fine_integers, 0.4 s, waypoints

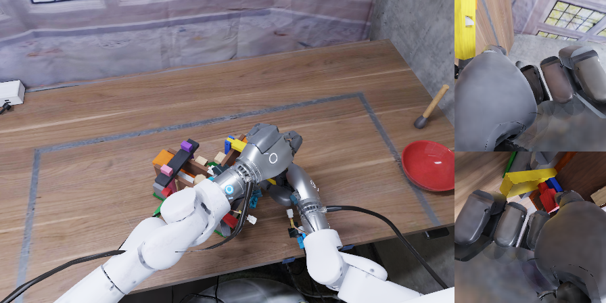R 484 -98 112, 65 59 -48, -68 73 -2, 15, tips -29 -145 245, -28 -170 248, -8 -135 151, 11 -139 143, 32 -146 135. L 484 -125 231, 77 -32 -56, 13 -77 62, 25, tips -21 150 239, -20 182 240, 0 141 147, 18 144 139, 35 150 128. Camera 48 86 883, 55 -12 -83, -21 -98 0
48374,-9827,11231,-7810,19494,4394,1511,-2866,-14520,24494,-2833,-17013,24755,-822,-13475,15139,1101,-13850,14287,3230,-14598,13517,48450,-12536,23148,23110,5291,10263,2483,-2115,15006,23924,-2027,18201,23951,21,14122,14654,1794,14446,13860,3537,15005,12833

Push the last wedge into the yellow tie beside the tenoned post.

48221,-9798,10130,-7832,19456,4353,0,-2867,-14513,24498,-2834,-17018,24757,-827,-13485,15126,1100,-13851,14286,3230,-14599,13517,48441,-12541,23163,23096,5301,10255,2416,-2118,14996,23928,-2039,18251,23966,20,14123,14654,1789,14455,13850,3536,15005,12833
